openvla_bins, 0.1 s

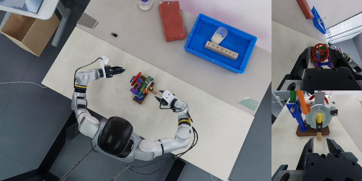R 126 23 1423, -70 -40 59, 58 -80 15, 35. L -75 -119 1390, 93 -21 29, 34 27 -90, 49. Camera 1468, 0 -17 -98

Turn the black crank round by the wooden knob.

128 128 128 128 128 128 109 128 128 128 128 128 128 154
